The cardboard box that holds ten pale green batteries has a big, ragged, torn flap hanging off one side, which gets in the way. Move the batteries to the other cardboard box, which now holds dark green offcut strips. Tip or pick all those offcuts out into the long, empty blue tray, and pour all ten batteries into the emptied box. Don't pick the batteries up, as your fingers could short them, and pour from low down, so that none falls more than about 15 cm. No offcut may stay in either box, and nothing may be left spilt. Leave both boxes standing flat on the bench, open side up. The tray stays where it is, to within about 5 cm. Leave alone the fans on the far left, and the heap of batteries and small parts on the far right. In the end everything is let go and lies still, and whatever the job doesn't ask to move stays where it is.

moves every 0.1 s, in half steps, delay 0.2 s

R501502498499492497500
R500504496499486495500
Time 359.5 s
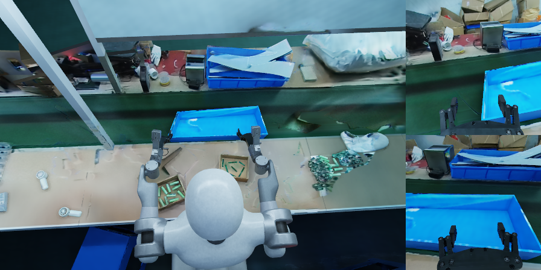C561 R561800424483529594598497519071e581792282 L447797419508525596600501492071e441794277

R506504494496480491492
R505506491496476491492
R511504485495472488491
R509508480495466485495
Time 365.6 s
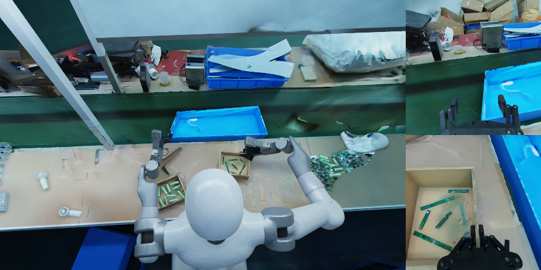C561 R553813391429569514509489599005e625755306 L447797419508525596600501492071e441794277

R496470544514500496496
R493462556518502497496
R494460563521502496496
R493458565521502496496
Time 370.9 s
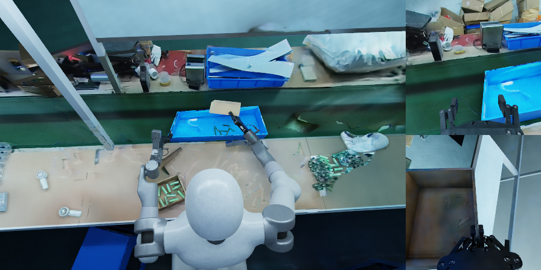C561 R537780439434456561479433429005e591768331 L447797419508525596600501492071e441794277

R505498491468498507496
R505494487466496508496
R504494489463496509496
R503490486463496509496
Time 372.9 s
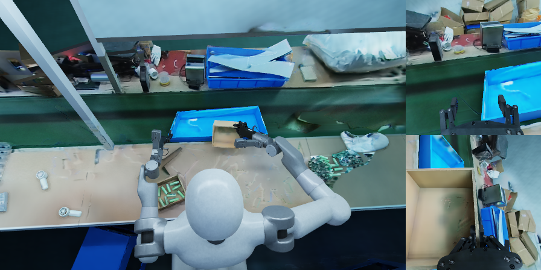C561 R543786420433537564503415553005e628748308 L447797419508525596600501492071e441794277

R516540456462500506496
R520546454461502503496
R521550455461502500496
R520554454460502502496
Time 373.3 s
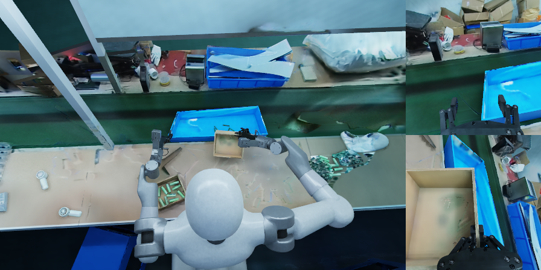C561 R546793411431551551506433574005e629747306 L447797419508525596600501492071e441794277

R519554458461502503496
R519556458461502503496
R517556459461502503496
R508532477478500501496
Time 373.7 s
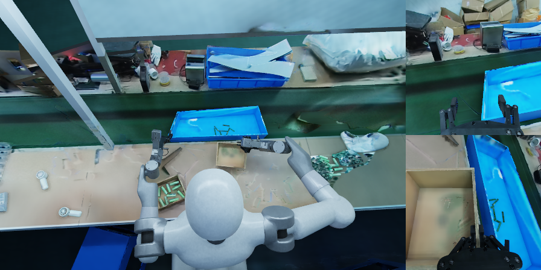C561 R550804401431563535507458590005e629746306 L447797419508525596600501492071e441794277

R507528483481500501496
R507532479474500501496
R506534481474502501496
R504526489486502501496
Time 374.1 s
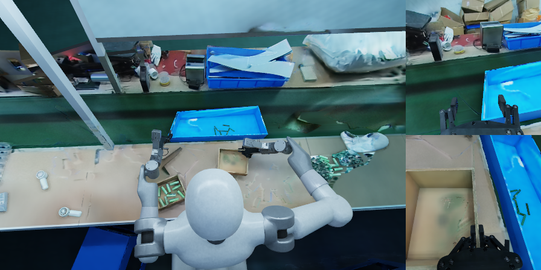C561 R552812395430568522508476597005e628748307 L447797419508525596600501492071e441794277

R502522492493500500496
R502520492
R502518492496500502496
R502518492
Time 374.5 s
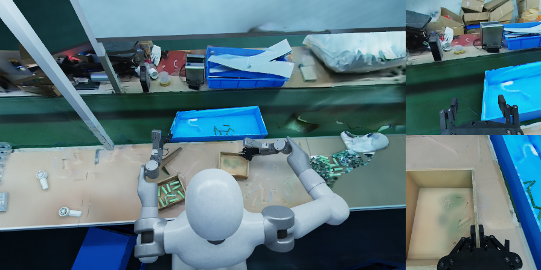C561 R553817393430569516509486599005e627750309 L447797419508525596600501492071e441794277

R502518492496500500496
R501516494
R501514494496500500496
R500508496
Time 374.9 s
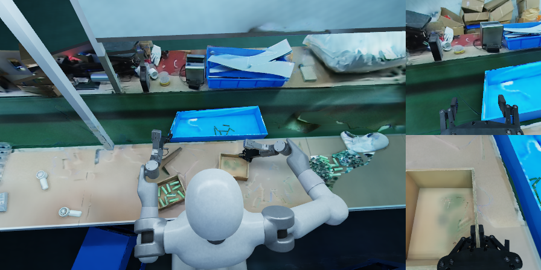C561 R553820392429569515509488599005e626751309 L447797419508525596600501492071e441794277

R499504497
hold
hold
hold
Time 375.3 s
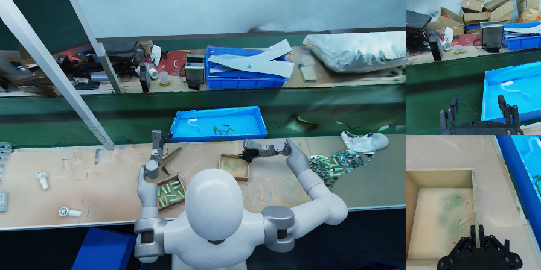C561 R554821391429570514509489599005e626751309 L447797419508525596600501492071e441794276

hold
R501502498500500500514 L491496495501504498500
R501502498500500500512 L484492488501506498500
R500496500500500500525 L470488483503508499500
R500490500500500500518 L469488478504510498500
R501482503502500501515 L452488470505512496500
R501476503502500501507 L443486463505516496500
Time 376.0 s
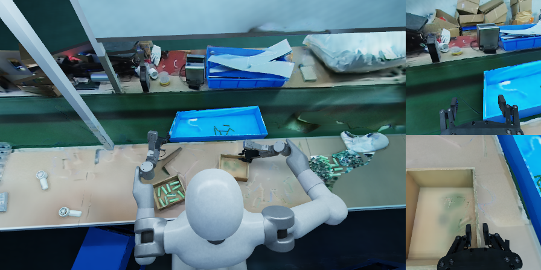C561 R553822391429570513509490599024e626751309 L444795416514524596599499486071e437793274

R501464503 L433488460505514499500
R501454503 L436490459505514499500
R486444492495508497500 L439492458504514498500
R472442480487516495500 L436490459504512498500
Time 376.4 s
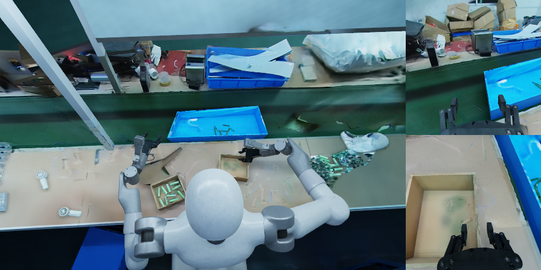C561 R553817390429569513509490599035e627749308 L433791409526519595597496475071e428789269

R455454470482518495500 L436486459504512498500
R445468467481522494500 L438484460504514498500
R437478464481522494500 L438480463504514498500
R437482464483520493500 L438478463505514496500
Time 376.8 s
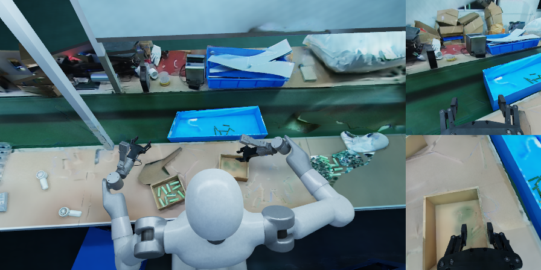C561 R549808387433573513519500598035e629746307 L423789401535515592594495465071e421785264

R434488467485520494500 L462486478501506498500
R431492467485520494500 L484498496
R430496469487520495500
R429496471490520497500
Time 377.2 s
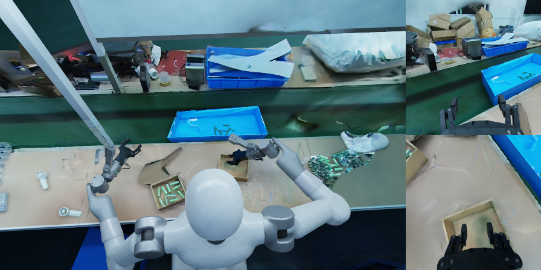C561 R535806379441579514539513591035e626750309 L413785395543512589590494457071e415781263

R427500470490518497500
R427504470490518497500
R430506474494518494500
R433506476496518491500
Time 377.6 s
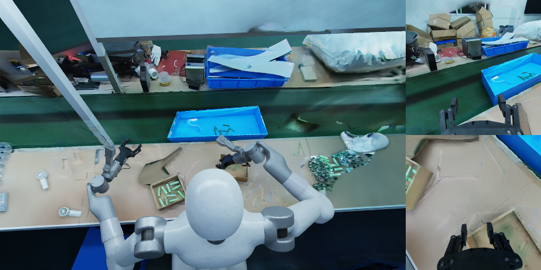C561 R523806374446583515552518584035e619760312 L413785395543512589590494457071e415781263

R426508472495518493500e442530536
R424510472497520494500
R424510475500518493500
R425508473500516493500e443502548
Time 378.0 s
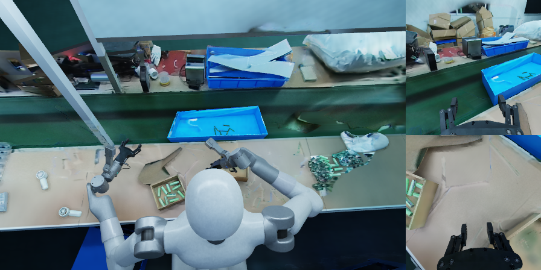C561 R508808369453586520566519573035e609765320 L413785395543512589590494457071e415781263

R431510476501518494500e445492552
R435510481505516491500
R432510475505516491500
R430508474504518493500e422482552
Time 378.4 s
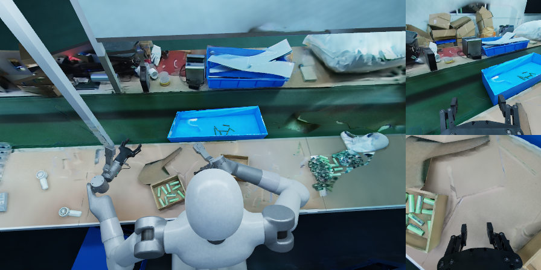C561 R494811364461588526576515563035e596767328 L413785395543512589590494457071e415781263

R436508475504516493500e434428584
R453502489510512490500
R464498495512510491500
R479498497507504495500e457436542
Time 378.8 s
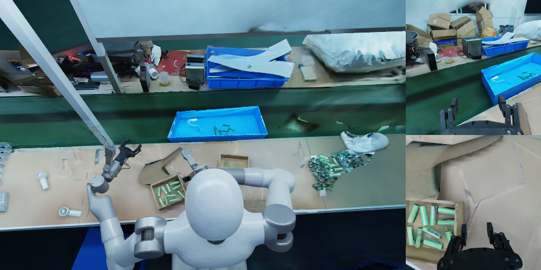C561 R481813358469590532585510552035e581762339 L413785395543512589590494457071e415781263

R484496500507504495500e462444531
R485498498507508495500
R481496494507506495500
R484498496505504496500e458454517
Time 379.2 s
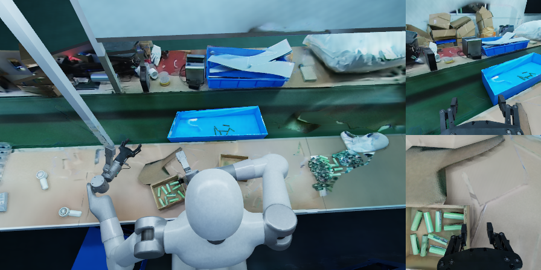C561 R477814357474589537587505548035e572751347 L413785395543512589590494457071e415781263

R487496499505504496500
R488496500506504497500
R488498498505504496500
R488498498505504496500
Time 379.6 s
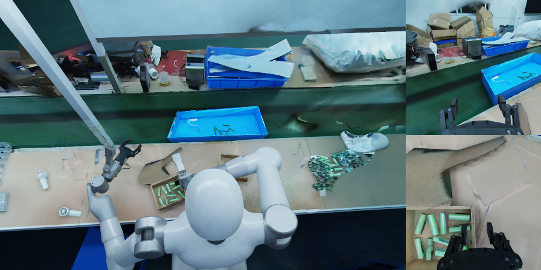C561 R473814355478589541589501545035e564743350 L413785395543512589590494457071e415781263

R492496502
hold
hold
hold
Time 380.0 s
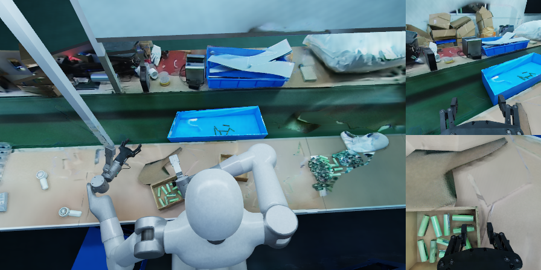C561 R471813354481588543590498543035e557739351 L413785395543512589590494457071e415781263

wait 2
R499516506
R498534512500498500500
R497546510500498500495
R498548508500500500495
R498540503498500499487
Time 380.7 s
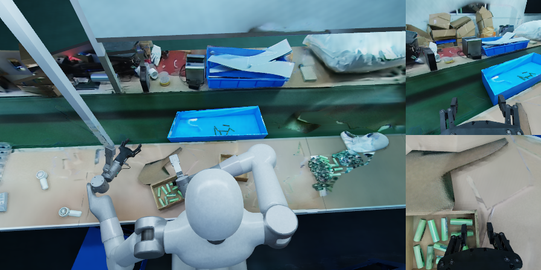C561 R470817356481588544590498543034e557740351 L413785395543512589590494457071e415781263

R499532502498500499490
R497518501500498500472
R499508497499498502477
R499500497499500502488
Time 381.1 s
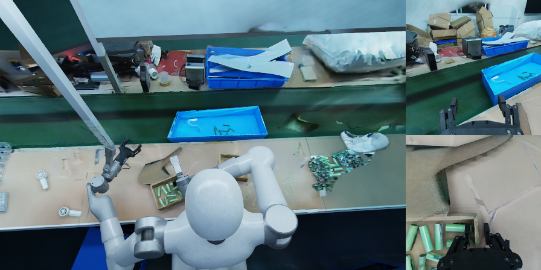C561 R470824358481588544590498543023e556743350 L413785395543512589590494457071e415781263

hold
hold
hold
R499498497
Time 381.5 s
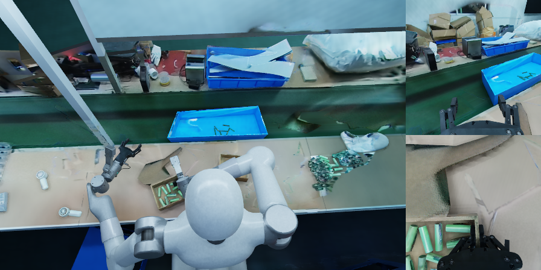C561 R470825358481588544590498543005e557743350 L413785395543512589590494457071e415781263

R499496497
R498484499
R499474502
R498458503
R498448503
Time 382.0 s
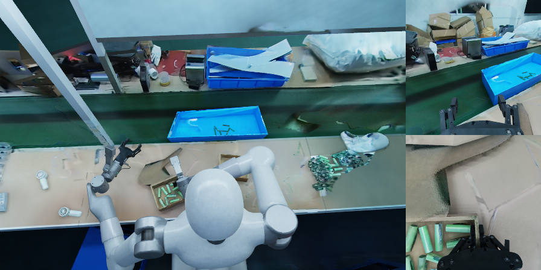C561 R470823357481588543590499543005e557743350 L413785395543512589590494457071e415781263

R497464505
R497486505
hold
hold
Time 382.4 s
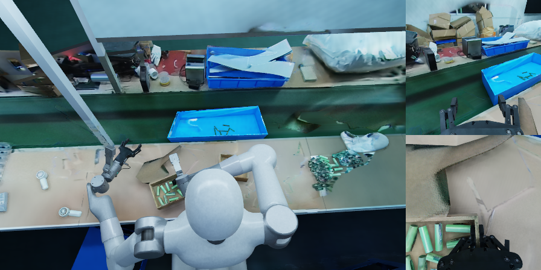C561 R470816357481588543590499543005e558739351 L413785395543512589590494457071e415781263

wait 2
R509484517501486498496
R518472533502472497496
R531460550505468496496
R535458552506466494496
R538456554507466495496
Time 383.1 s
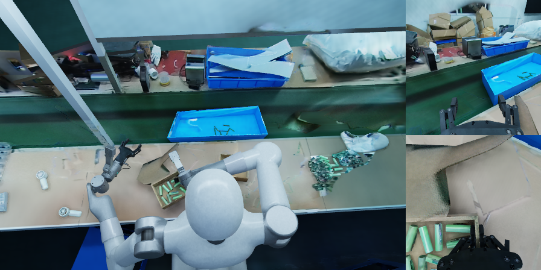C561 R472813360476588540583497556005e564735352 L413785395543512589590494457071e415781263

R543458554508466493496
R548464553509468492496
R546464552511470493496
R550466549511472493496
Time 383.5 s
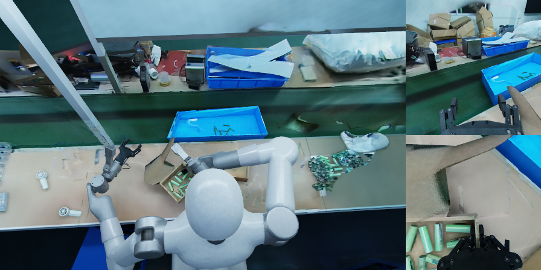C561 R480805370470588537565490575005e576724353 L413785395543512589590494457071e415781263

R553468549514472492496
R554470547514474492496e557482482
R553472544514476492496e556484479
R554472542516478493496
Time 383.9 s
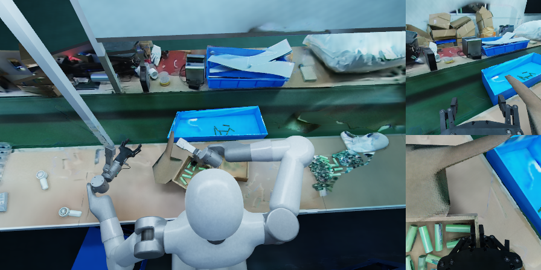C561 R490799380467586538546480587005e588717350 L413785395543512589590494457071e415781263

R557472542518480492496
R558472540520482493496
R558472540520482493496
R558472540520482493496
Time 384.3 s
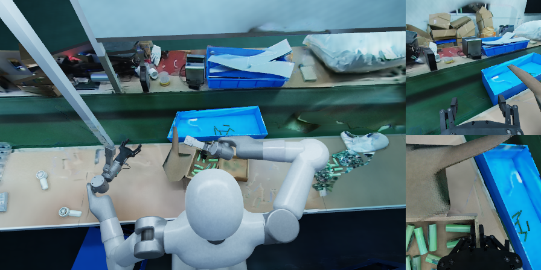C561 R500793389465583543529466590005e598712345 L413785395543512589590494457071e415781263

R558472540522482494496
R560472536524484495496
R563472536526486494496e552496458
R561470535528488495496e553502456
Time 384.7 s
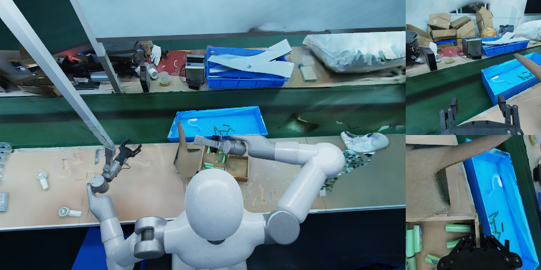C561 R511787397461577550514451586005e608707338 L413785395543512589590494457071e415781263

R558474531527490497496
R536484518517494498496
R531486515516496500496
R532480516522492499496
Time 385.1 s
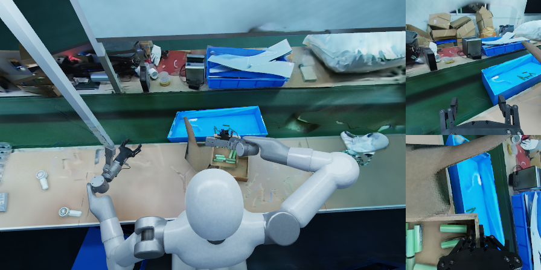C561 R523782403459568561505435576005e617706330 L413785395543512589590494457071e415781263

R538482517520494498496
R524488511512498500496
R518490508511498501496
R516488509513496501496
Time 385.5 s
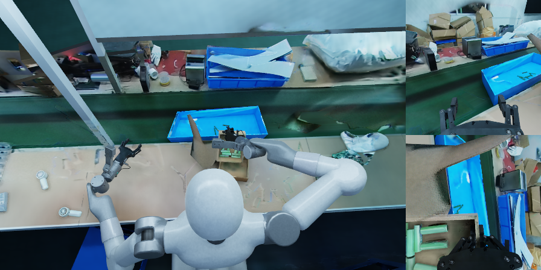C561 R528778406457561567501426567005e622707325 L413785395543512589590494457071e415781263

R518492508512498500496
R515492506510500499496
R513492505510500499496e512518486
R512492507509498500496e513520485
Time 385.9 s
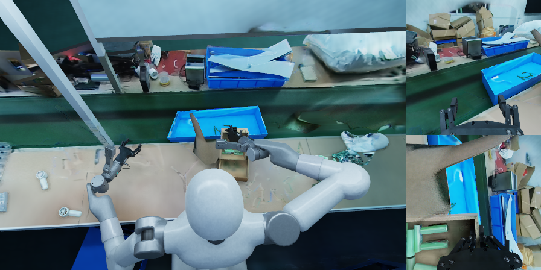C561 R532776408455554571500420561005e624708322 L413785395543512589590494457071e415781263

R513496505506498501496
R511496504507500500496
R507498504
hold
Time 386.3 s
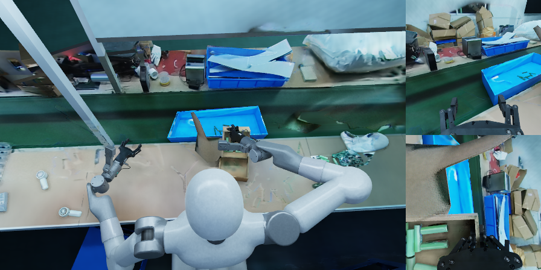C561 R534775409455550574499417555005e626710320 L413785395543512589590494457071e415781263

hold
hold
R502498492507500500496
R502492485516500500496
R500494475521500500496
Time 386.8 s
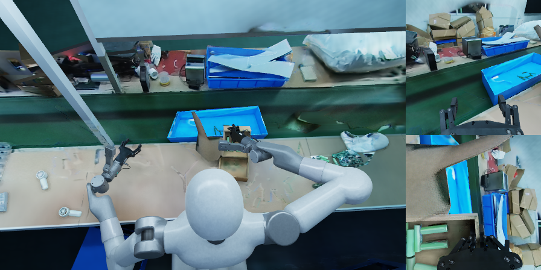C561 R534774409455548575499415553005e627711319 L413785395543512589590494457071e415781263

R499494469523500500496
R500498461528500500496
R500498456531500499496e511542488
R500506456526502499496e508544491
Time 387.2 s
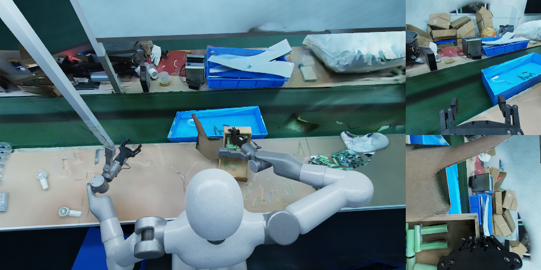C561 R534771405455534583498407537005e629714317 L413785395543512589590494457071e415781263

R499508462523502500496
R498508464522500499496
R498508464522500499496
R498508464522500499496
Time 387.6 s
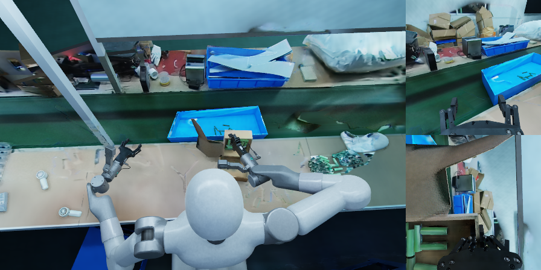C561 R535770398456518588498402519005e630720315 L413785395543512589590494457071e415781263

R496510463522500499496e496542502
R497510466522500499496e496546502
R498512467521500500496
R497510466522500499496
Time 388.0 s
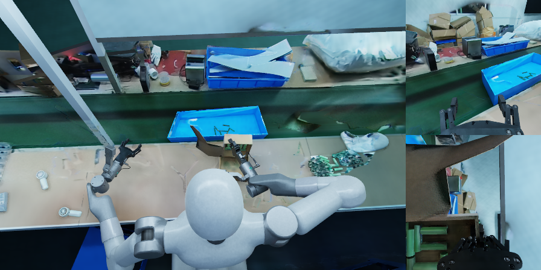C561 R534770390457500590497400499005e629726317 L413785395543512589590494457071e415781263

R497508466522500499496
R498508464522500499496
R498508464524502498496
R497512461526502499496e492558486
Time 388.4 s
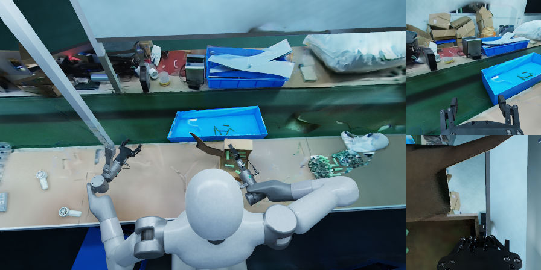C561 R534770383457485589496402481005e627734318 L413785395543512589590494457071e415781263

R496514459527500497496e492564477
R501522462525502496496
R499520465524502498496
R498516471519500499496
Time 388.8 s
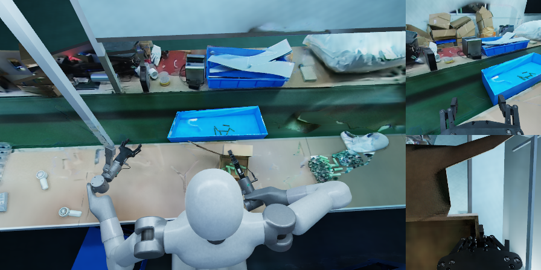C561 R533770376457468585495407463005e625743317 L413785395543512589590494457071e415781263

R498512483510500499496e499530474
R500510488508502498496e501530470
R504512489510502499496
R501512487510502499496
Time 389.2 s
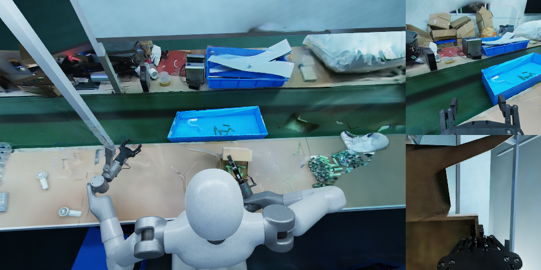C561 R532772370457456579494414449005e623752314 L413785395543512589590494457071e415781263

R499510486510500499496
R499510486510500499496e497528473
R501510487510502499496e496528470
R502510492
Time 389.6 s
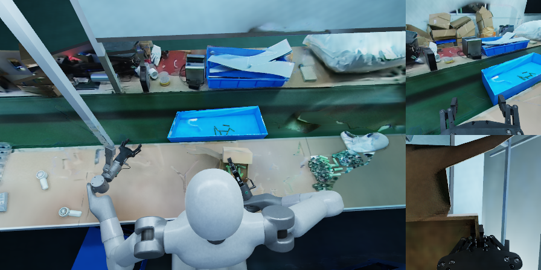C561 R532773367457450575493419442005e622756311 L413785395543512589590494457071e415781263

R500506496
hold
hold
hold
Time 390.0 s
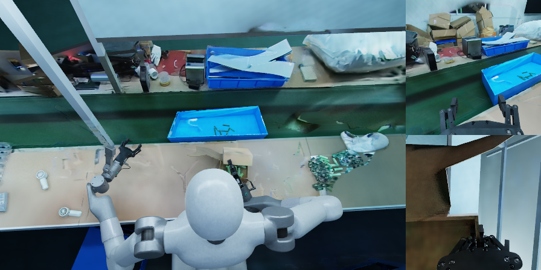C561 R533774366457447574492421439005e622759308 L413785395543512589590494457071e415781263

R500498512493498500496
R501494522483498502496
R504486532474500501496
R503486539468500503496e527466485
R504484546466498503496e528462484
R507488548463500504496
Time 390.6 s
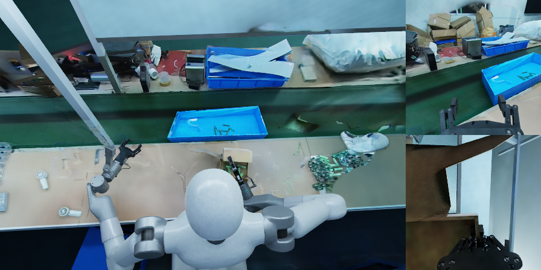C561 R533773371457459580493413452005e625754308 L413785395543512589590494457071e415781263

R505486551464500502496
R502486552464498502496
R504486553464498502496
R504486553464498502496
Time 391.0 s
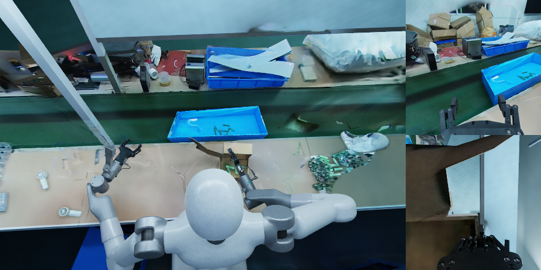C561 R533773381457483589495402479005e630746306 L413785395543512589590494457071e415781263

R504484553464500502496
R503482555464500502496
R500482553466498503496
R502484552467498502496
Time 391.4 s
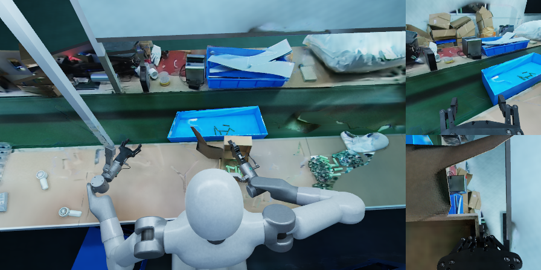C561 R534774392457510590497400509005e632737306 L413785395543512589590494457071e415781263

R504490553465500501496
R504492553467500502496
R499496550467498502496
R502504549464500502496
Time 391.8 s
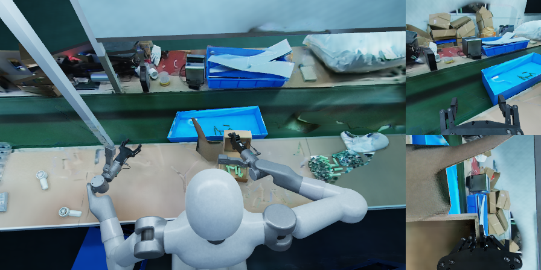C561 R534774402456534583498407537005e632733309 L413785395543512589590494457071e415781263

R482510524464504502496e476514542
R460516498465506501496e469522549
R440526475463506504496
R440526472465508505496
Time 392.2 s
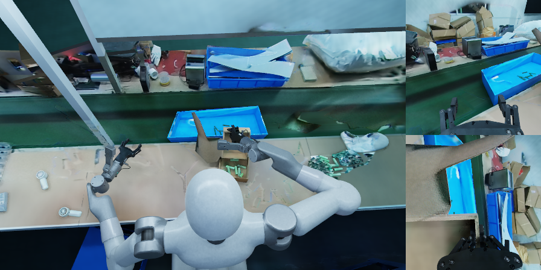C561 R533777408457555571500421561005e628733316 L413785395543512589590494457071e415781263

R439522470469510505496
R439524470470512504496
R438526467472512505496
R439526465474514506496
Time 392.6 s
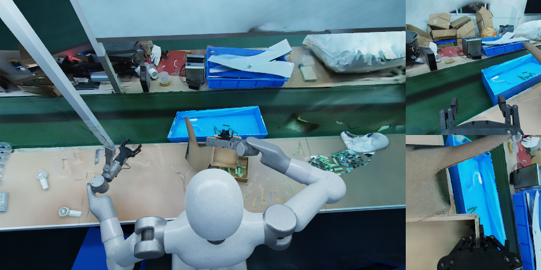C561 R521783402460570559508439579005e619738327 L413785395543512589590494457071e415781263

R441526462474516506496
R439526461475516507496
R438528460477516508496
R445524467481518505496
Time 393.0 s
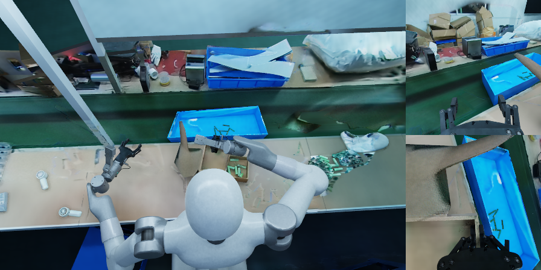C561 R509789394463580548520456588005e608744336 L413785395543512589590494457071e415781263

R448524466482520503496
R446526462483522506496e446510527
R445526459484522507496
R448530459484524507496
